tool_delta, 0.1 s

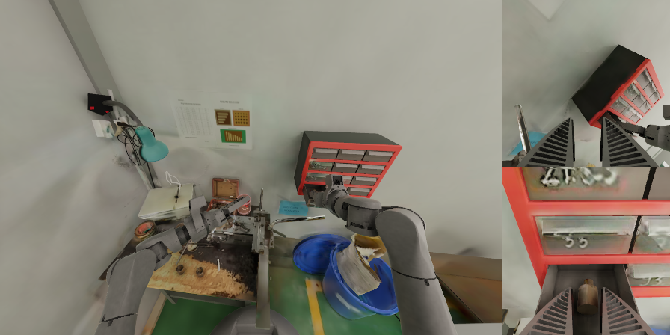R 318 476 510, 11 56 82, 99 0 -13, 34. L -29 441 430, 76 3 64, 50 -66 -57, 35. Base. Camera 757, 0 54 84, 100 -1 0

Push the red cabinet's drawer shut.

R509496472501506501502 L500500500500500500501 B500500500
